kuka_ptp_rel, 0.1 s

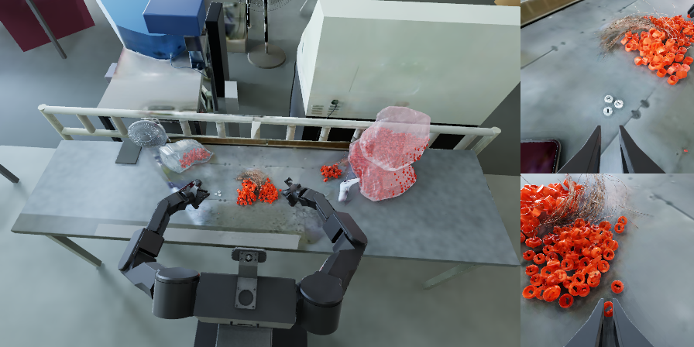R joints -51 27 66 -51 -50 31 17, 587 -121 19, 45 64 -62, 81 -58 -1, 8. L joints 28 -40 -27 71 43 -38 -28, 529 257 67, 59 -60 -55, -71 -70 0, 16. Camera -156 -38 1316, 55 3 -84, 7 -100 1

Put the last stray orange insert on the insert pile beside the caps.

R: PTP_REL {A1 0.05, A2 -0.30, A3 0.17, A4 0.66, A5 0.32, A6 0.21, A7 -0.58}
R: GRIP(0.0)
L: GRIP(16.8)
